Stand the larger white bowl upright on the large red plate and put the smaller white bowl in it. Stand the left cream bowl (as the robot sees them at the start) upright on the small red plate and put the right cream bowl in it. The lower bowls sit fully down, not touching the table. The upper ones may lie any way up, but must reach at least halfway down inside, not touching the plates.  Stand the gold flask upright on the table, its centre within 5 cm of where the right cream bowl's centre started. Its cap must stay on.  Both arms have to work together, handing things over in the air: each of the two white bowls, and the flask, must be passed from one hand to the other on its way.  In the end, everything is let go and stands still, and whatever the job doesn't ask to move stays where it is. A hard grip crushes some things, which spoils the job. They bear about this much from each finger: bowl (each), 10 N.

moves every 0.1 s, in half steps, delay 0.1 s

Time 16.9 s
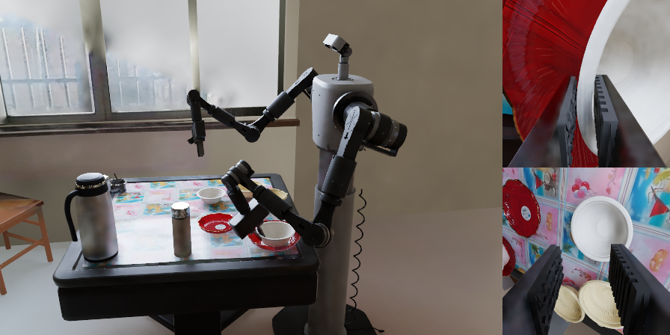C520 R438666744514588455474547584029e498651786 L507706622540587528570451552011e549673566

hold
L498500500500500500514
L498500500500500500514
L496488498500500500510
L494478495500500500505
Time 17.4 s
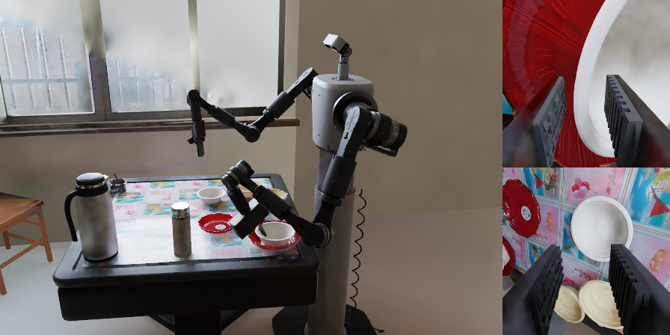C520 R438666744514588455474547584029e498651786 L507706622540587528570452552027e549673566

L491474493
L488472495
L488472495
L490476495
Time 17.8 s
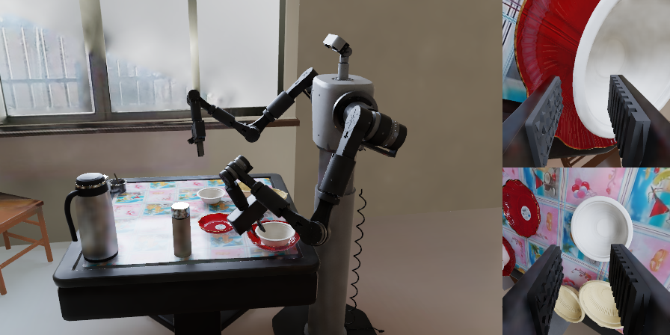C520 R438666744514588455474547584029e498651786 L505700620540587528570452552029e547671565

L494486497
L496496500
hold
hold
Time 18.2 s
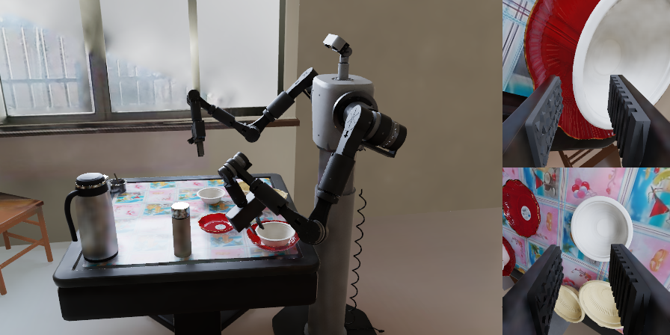C520 R438666744514588455474547584029e500654788 L504698620539588528571452552029e545670565

hold
R501546506496500498500e514526516
R512648519490502497500e553582548
R534724536491504493500e589620572
R548698539495504491500e584600563
R530592521e541544529
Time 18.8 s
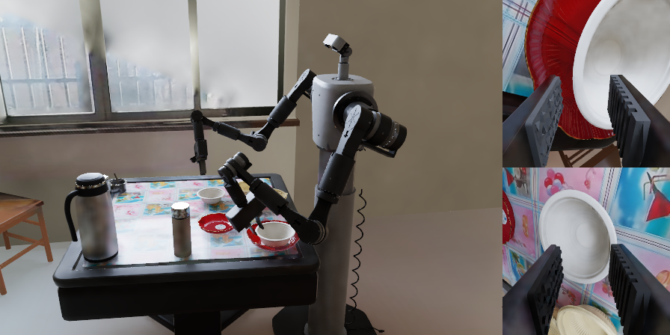C520 R443699749515584448477554581029e509666795 L504698620539588528571452552029e545670565

R511526507
hold
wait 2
R503518486e507504489
R514550461e523516470
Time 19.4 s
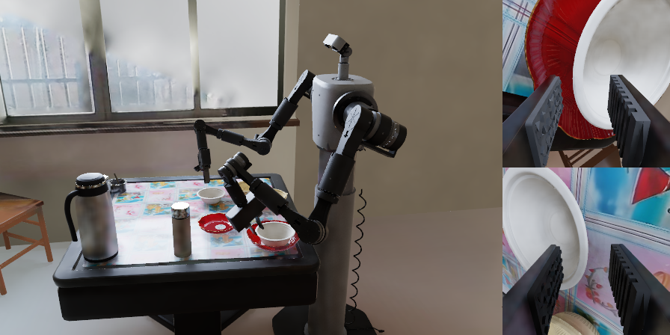C520 R443703750514584448478554581029e514671797 L504698620539588528571452552029e545670565

R519556454e528518465
R515530473e514510479
R507506493
hold
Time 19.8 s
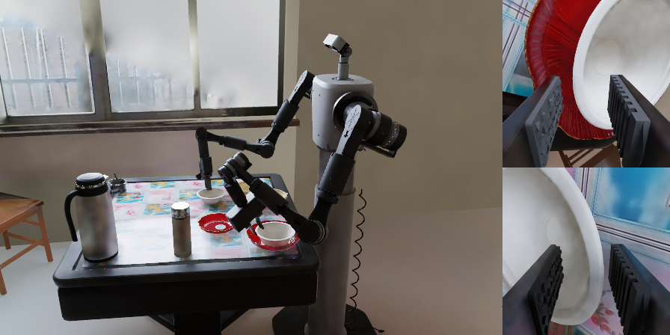C520 R446710744515584448478554581029e517673793 L504698620539588528571452552029e545670565

hold
hold
R500500500500500500480
R500500500500500500480
R500500500500500500493
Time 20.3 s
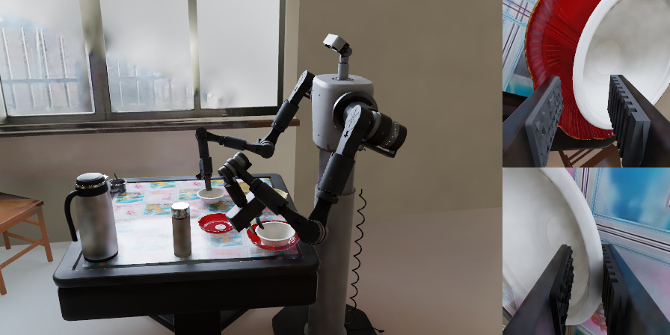C520 R446710744515584448478554581011e517673793 L504698620539588528571452552029e545670565

hold
hold
hold
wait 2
R500500500500500500506
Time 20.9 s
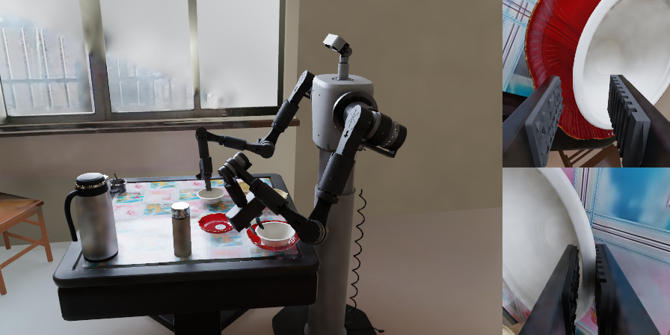C520 R446710744515584448478554581009e517673793 L504698620539588528571452552029e545670565

R500500500500500500506
R500500500500500500496
R500500500500500500493
hold
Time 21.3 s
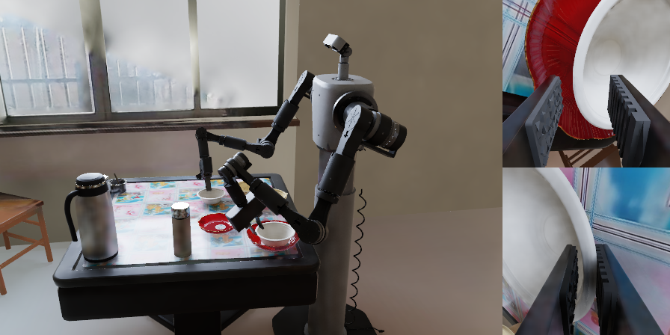C520 R446710744515584448478554581009e517673793 L504698620539588528571452552029e545670565

hold
hold
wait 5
R498500500500494500514
R496500500500490500514
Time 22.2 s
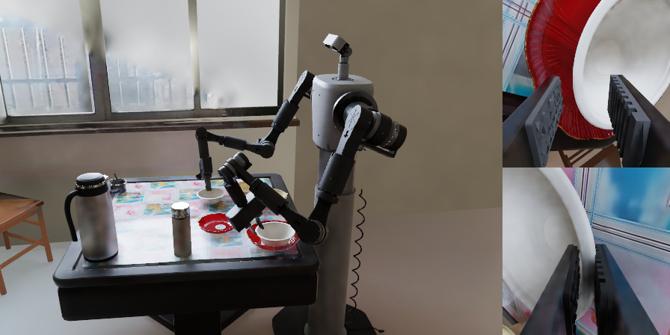C520 R446711744516584448476554581017e516673793 L504698620539588528571452552029e545670565

R494498499500492500505
R494498499500492500500
R494498499500492500500
R494498499500492500500
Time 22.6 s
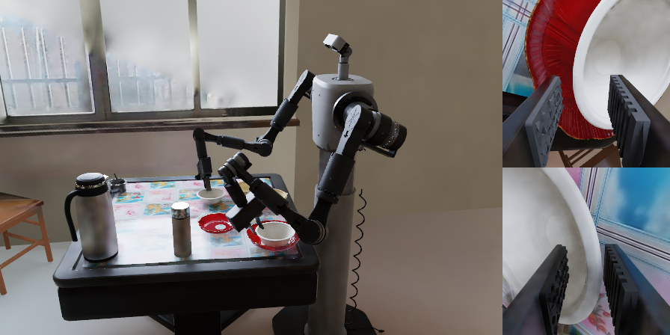C520 R445710743519584449471554579022e514671793 L504698620539588528571452552029e545670565

R494498499500492500500
R496498502500492500500
R494498501500492500500
R494498499500492500500
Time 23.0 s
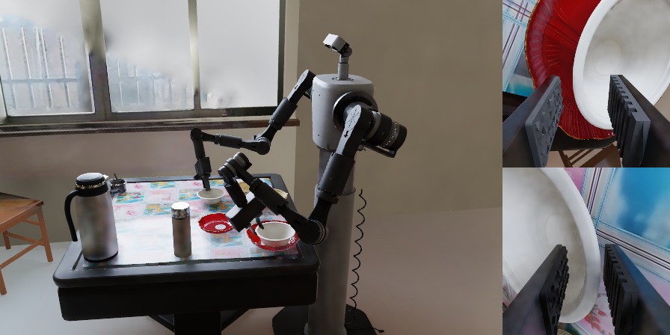C520 R444710743522584450466554577022e511668793 L504698620539588528571452552029e545670565

R494498499500492500500
R496498500500490500500
R496498500500494500486
R498498500500500500486
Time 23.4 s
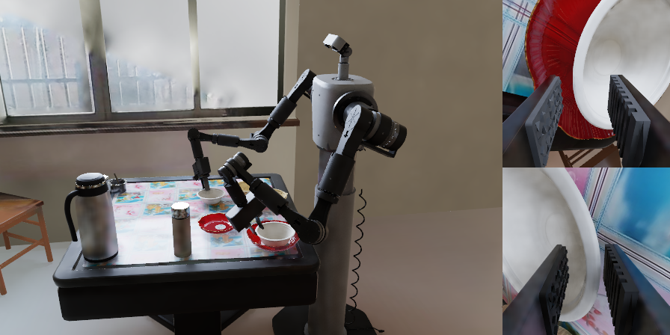C520 R443710743525584451462555574013e509666793 L504698620539588528571452552029e545670565

hold
hold
hold
hold
R500500500500500500506
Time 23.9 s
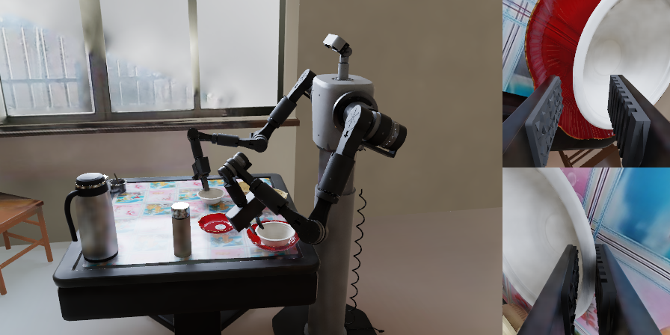C520 R443710743525584451462555574010e508665793 L504698620539588528571452552029e545670565

R500500500500500500506
R500500500500500500495
R500500500500500500493
hold
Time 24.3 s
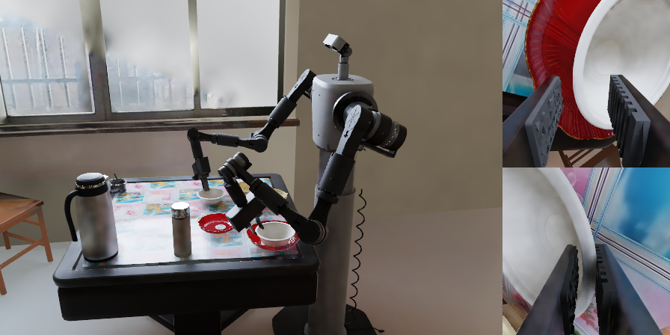C520 R443710743525584451462555574010e508665793 L504698620539588528571452552029e545670565

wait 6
R496482496e494494495
R495446487e485482490
R494438485e483480488
R493468493e491488493
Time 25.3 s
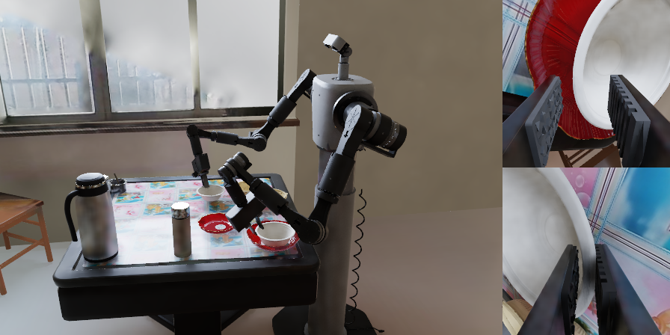C520 R443703742525584452462554575010e507664793 L504698620539588528571452552029e545670565

R496492498
hold
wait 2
R501494476500502500500e499496488
R499478417500508500500e497484455
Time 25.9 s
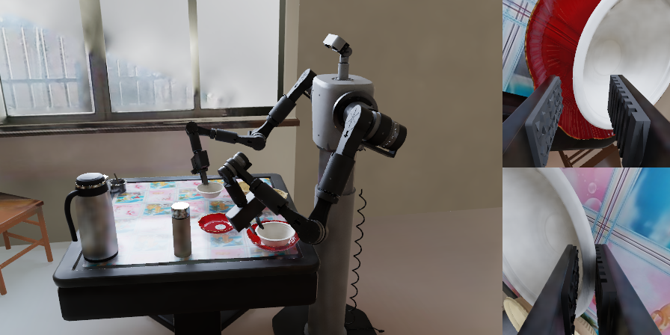C520 R443701740525584452463554575010e506661789 L504698620539588528571452552029e545670565

R500458349498514498500e497470419
R509438302496516498500e497456395
R520426293496514500500e504450392
R527428324496510500500e506454408
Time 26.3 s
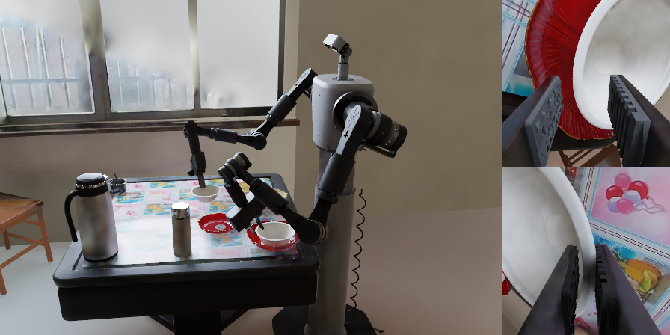C520 R443691705519583448475555579010e506656775 L504698620539588528571452552029e545670565

R525448384496506500500e506468440
R513476453e505488476
R503494490
hold
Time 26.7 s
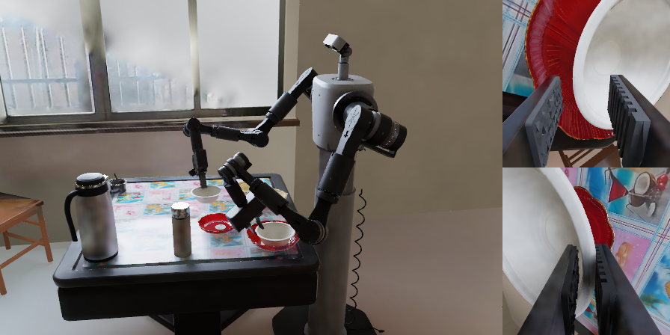C520 R447684689519582446476557579010e507651765 L504698620539588528571452552029e545670566

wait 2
L481498508500492502500e493500509
L430486533499472506500e472496539
L372466565501450508500e443488578
L333444595505434507500e424476610
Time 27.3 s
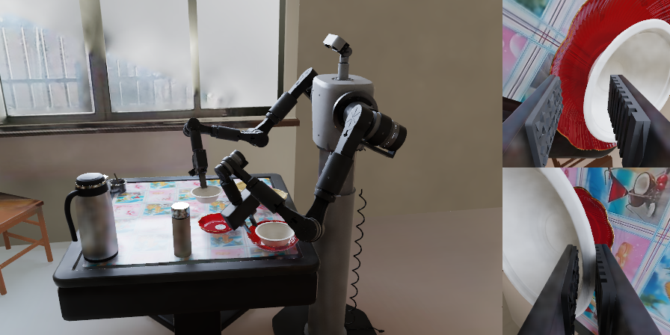C520 R447684689518582446476557579010e506651765 L490696626530589534560454566029e539668574

L321428611510428503500e416462630
L334418619512432497500e419450636
L369422615513442493500e434444626
L403432602511456493500e450448605
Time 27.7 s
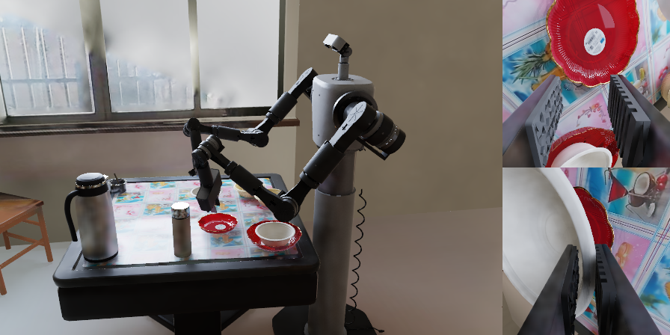C520 R447684689518582446476557579010e506651765 L456682648509586550518449584029e525661597

L447456567507476495500e471464567
L481478530504492498500e489484529
L497494508
hold
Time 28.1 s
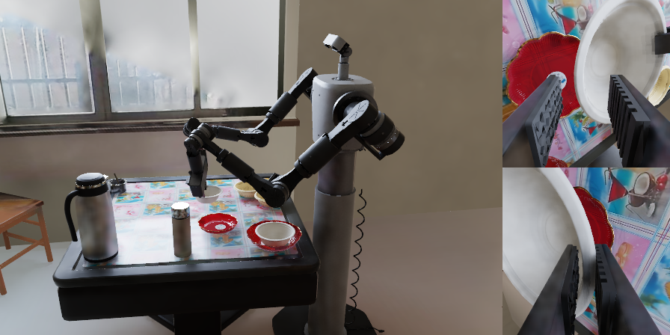C520 R447684689518582446476557579010e506651765 L449676658505584554508446584029e520656608

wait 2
L501518508498500498500e503504508
L503552525498500496500e512514523
L507558531501502494500e513516528
L508534519e508510517
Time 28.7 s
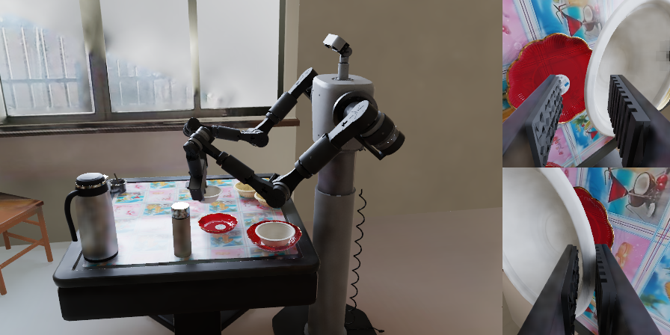C520 R447684689518582446476557579010e506651765 L449683660507585553506447584029e521657610

L504508504
hold
hold
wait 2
L500498504500500500480
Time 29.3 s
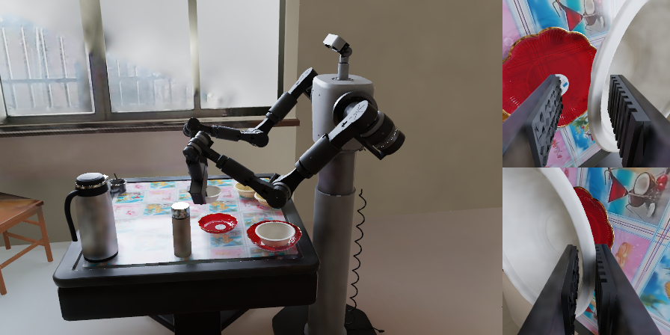C520 R447684689518582446476557579010e506651765 L450685660508584553506446584029e522658612

L501496506500500500480
L502496504500500500492
Le498500482
Le498500482
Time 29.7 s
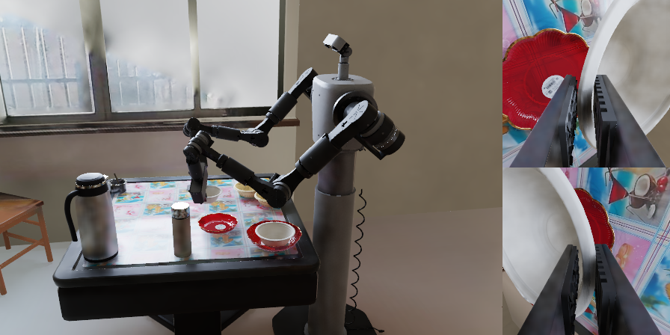C520 R446684689518583447476556579010e506651765 L450684662508584554506446584010e522658612

L498502496
hold
hold
R500500500500500500520
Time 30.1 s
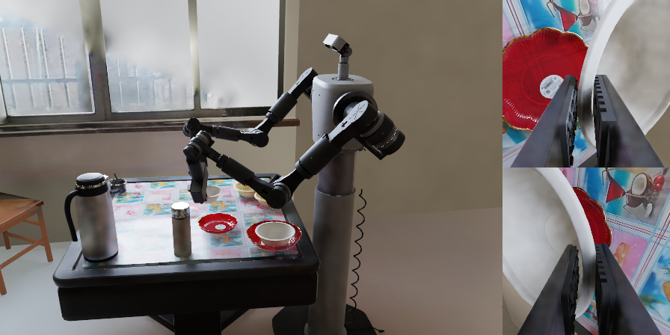C520 R446684690518583447476556579010e506651765 L450684662508584554506446584010e521658610

R500500500500500500520
R499490506500500500508
R497480514e486496523
R492476515e481494528
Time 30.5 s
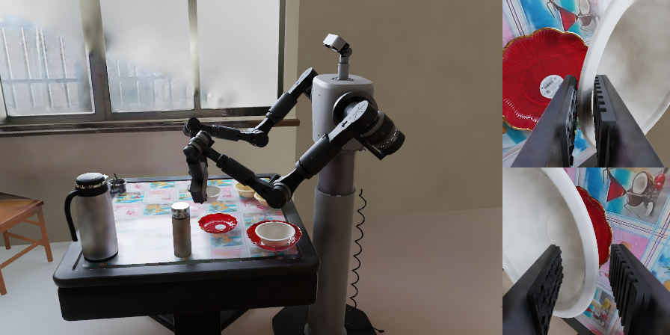C520 R446682690519582446477558579029e506650766 L450684662508584554506446584010e521658610

R490480521
R492478517
R494476515
R494476515
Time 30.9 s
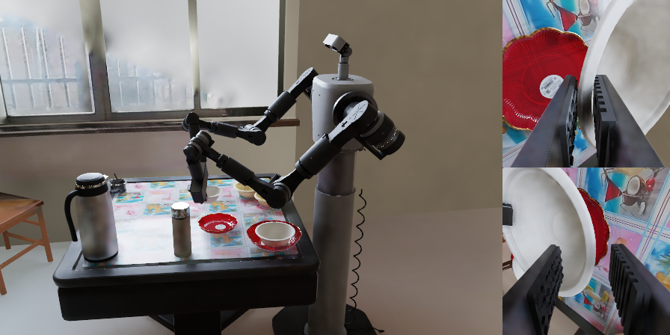C520 R445677693519583447476556579029e503649769 L450684662508584554506446584010e521658610

R495484512e488494521
R495494506e490496519
R497502506
hold
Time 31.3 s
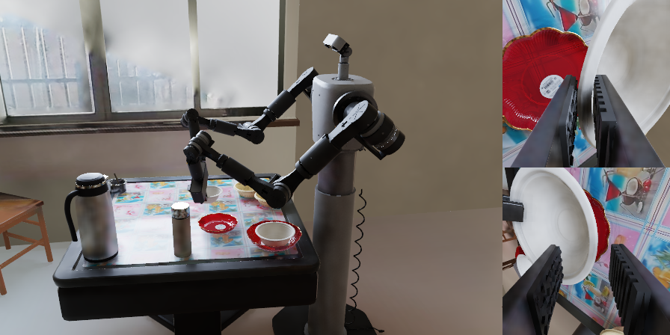C520 R445675695518582446476557579029e501648772 L450684662508584554507446584010e521658609

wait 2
L505496490498506504500e501502486
L517488472494524515500e499502452
L540484448487546525500e500500407
L576492428481566526500e504492372
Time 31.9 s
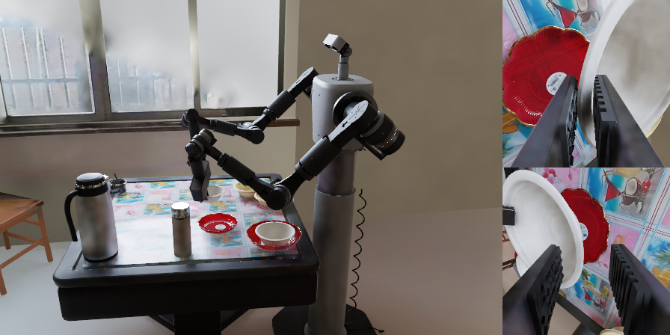C520 R445675695518582446476557579029e501648772 L454681658509587549527451583010e522657599

L614508416480582522500e512484352
L651526404479590512500e523474344
L674538396480590498500e528466352
L680540395483582488500e532462369
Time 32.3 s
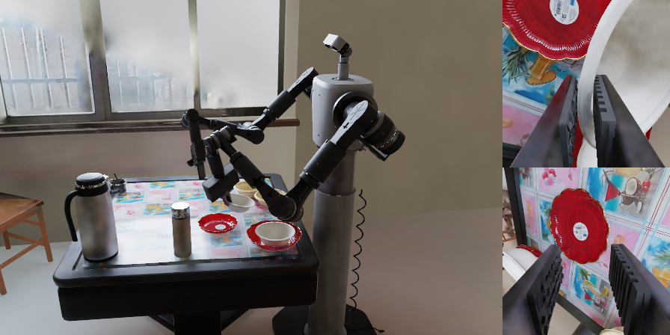C520 R445675695518582446476557579029e501648772 L485684641526593526579464550010e525653573

L653532406488562483500e531466399
L597518436491538487500e521476440
L537506472494514495500e509490477
L507502493
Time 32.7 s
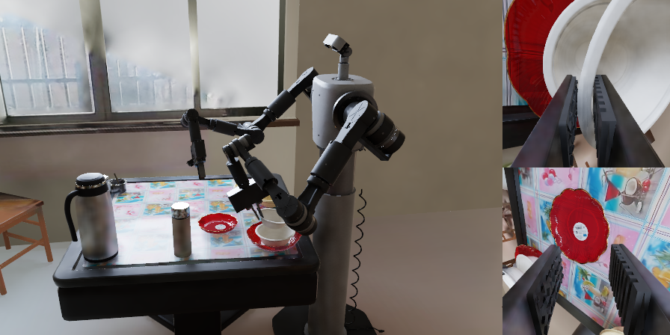C520 R445675695518582446476557579029e501648772 L507689627540591510587459527010e529648557

hold
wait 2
L502522502e508514503
L504566504502500498500e523538509
L508576503e527544509
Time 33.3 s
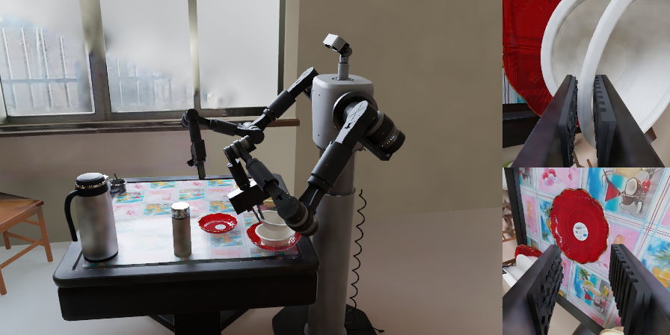C520 R445675695518582446476557579029e501648772 L507694627539591510588459526010e530650557

L510540501e515524506
L506510501
hold
hold
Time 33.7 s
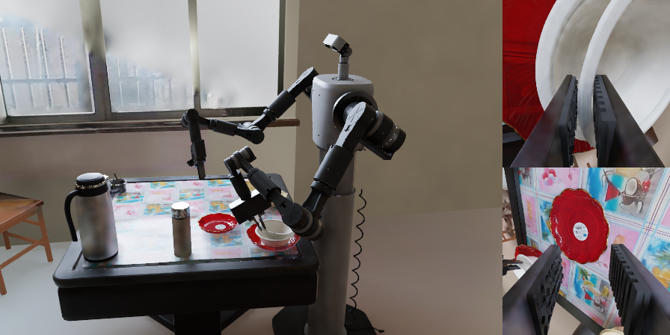C520 R445675695518582446476557579029e501648772 L508700628541591510587458526010e533654558

hold
L500500500500500500515
L500498500500500500515
L496488500500500500540
L492478499500500500540e496508516
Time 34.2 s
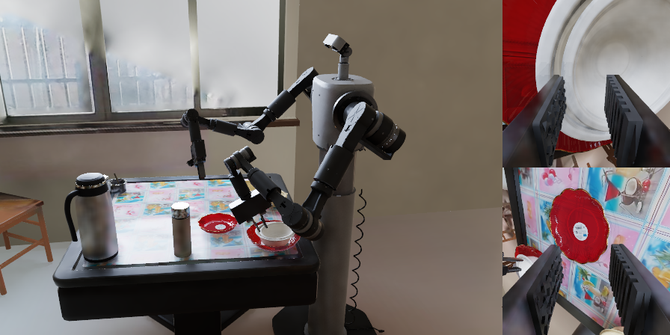C520 R445675695518582446476557579029e501648772 L508699628541591510587458526040e533654558

L490472499500500500540e494508517
L494472503500498500520
L494482499500500500505
L496494500
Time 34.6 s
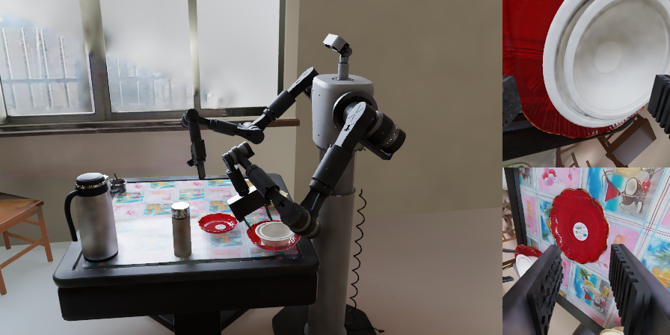C520 R445675695518582446476557579029e501648772 L506695627541591510587458526080e532654560

hold
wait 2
R510504503502492502500e500504504
R537518512503474508500e502512518
R574540526507450513500e504526539
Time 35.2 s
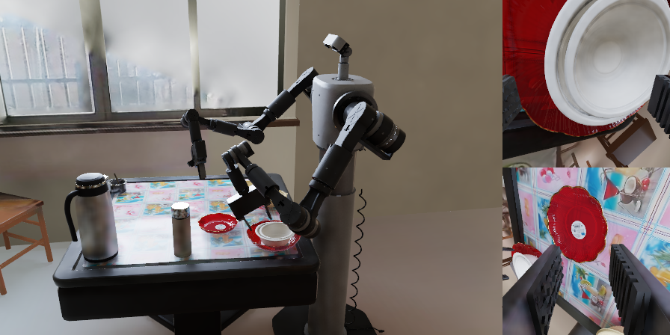C520 R448676696520583448468556577029e502649774 L506695627541591510587458526080e532654560

R608564546509428513500e506532557
R632576564509416509500e509536567
R648584584510410505500e510538574
R650584599508410497500e512534576
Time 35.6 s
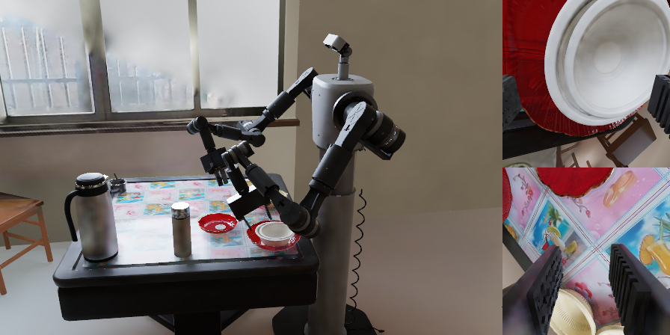C520 R475690708539587471425549544029e503655785 L506695627541591510587458526080e532654560

R634572599505420490500e511526568
R605552586503438488500e510520553
R562532557503464492500e507512533
R522514522502488496500e503504512
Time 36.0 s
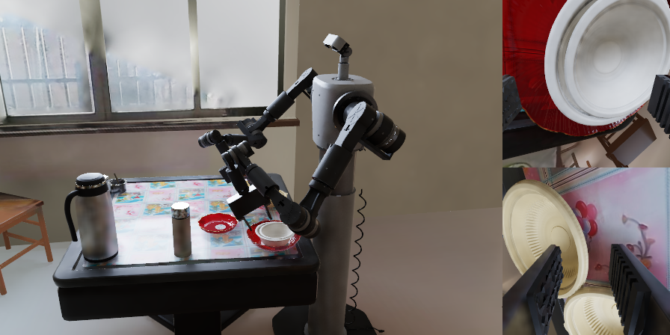C520 R498701724553584495416554507029e505660796 L506695627541591510587458526080e532654560

R503504506
hold
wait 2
R512520499e512514503
R534556502e536538506
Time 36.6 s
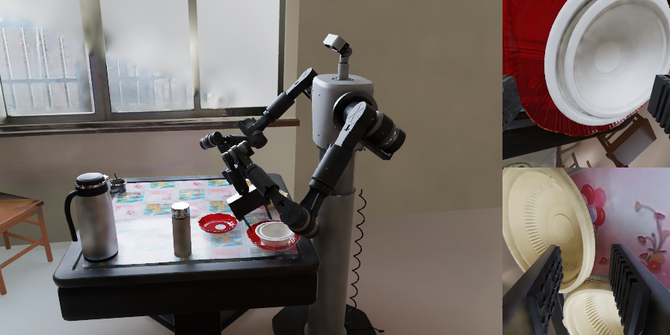C520 R499702725554584496416554506029e506662798 L506695627541591510587458526080e532654560

R542562503e541546508
R526532501e524524505
R508508501
hold
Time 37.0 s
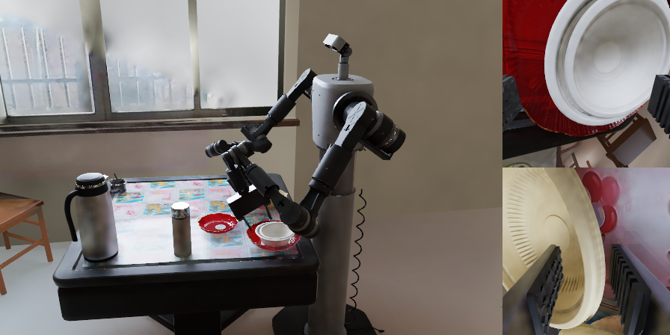C520 R505710725555584497417555506029e511667798 L506695627541591510587458526080e532654560

hold
hold
R500500500500500502479
R500500500500500502479
R500500500500500500493
